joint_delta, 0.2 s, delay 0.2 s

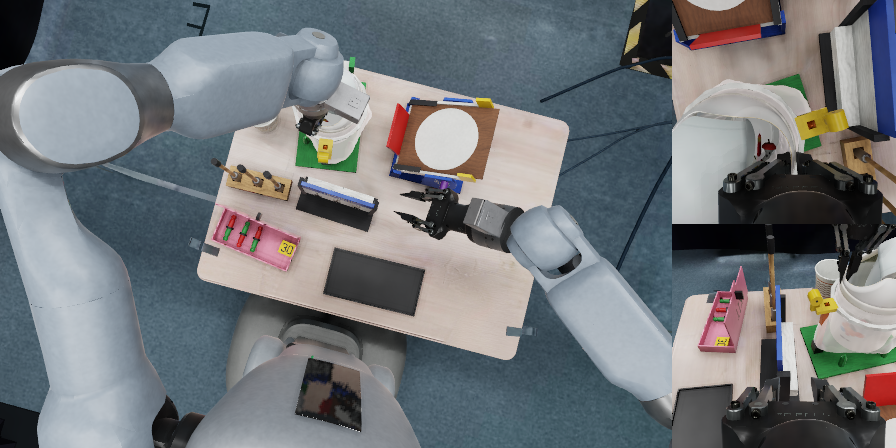R joints -6 28 -47 109 37 -24 -39, 384 -67 221, 7 67 -74, 100 -9 1, 34. L joints -52 -72 116 -84 -58 24 43, 497 137 194, -3 1 -100, -98 17 3, 7. Camera 273 36 1138, 4 1 -100, 26 -97 0

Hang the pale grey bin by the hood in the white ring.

R500500500500500500500501 L526494502513504497484493
